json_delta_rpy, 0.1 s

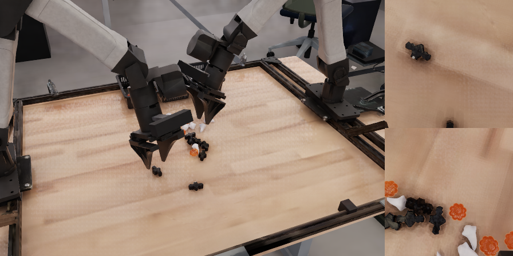R 52 -67 36, -17 52 -84, 95 32 1, 33. L -80 117 36, -38 -13 -92, -33 95 0, 42. Camera -727 264 595, 77 -29 -57, -35 -94 0

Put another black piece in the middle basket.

{"right": {"position": {"x": 0.1, "y": 0.2, "z": -4.2}, "rotation": {"roll": 0.1, "pitch": -0.1, "yaw": 0.1}, "grip": 0.47}, "left": {"position": {"x": -0.2, "y": -0.6, "z": -4.3}, "rotation": {"roll": -0.1, "pitch": 0.0, "yaw": 0.0}, "grip": 0.57}}
